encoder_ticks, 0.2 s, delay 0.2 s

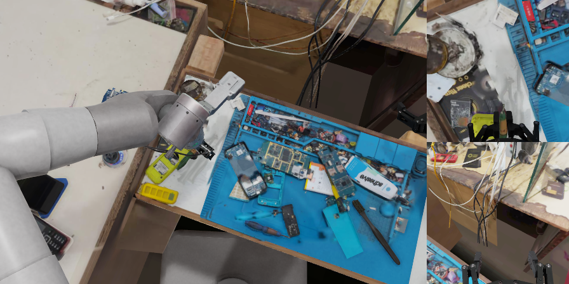R joints -4 15 23 -116 -12 55 51, 459 -336 157, 79 21 -58, 27 -96 1, 70. L joints -96 32 125 -99 -133 42 34, 387 117 34, 9 -7 -99, -58 -81 0, 11. Camera 155 71 985, 25 1 -97, 4 -100 0
1998,2218,2309,724,1913,2670,2623,70,950,2412,3468,922,535,2529,2438,11

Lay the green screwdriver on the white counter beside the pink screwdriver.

1998,2218,2309,724,1913,2670,2623,70,898,2500,3447,912,685,2658,2299,0
